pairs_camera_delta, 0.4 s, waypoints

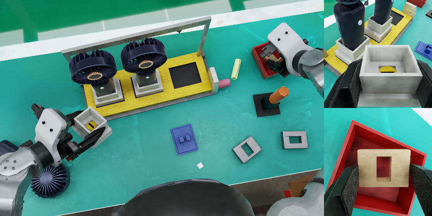R 283 -132 750, -14 -33 93, 73 -67 -13, 55. L -140 27 621, 64 -48 60, 74 60 -31, 49. Camera 731, 0 -25 -97

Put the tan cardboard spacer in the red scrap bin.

R: position x=+5 y=-1 z=+2 rotation rx=+0.3 ry=+0.9 rz=+0.4 grip=-41 | L: rotation rx=+0.1 ry=+0.2 rz=-0.2 grip=-42
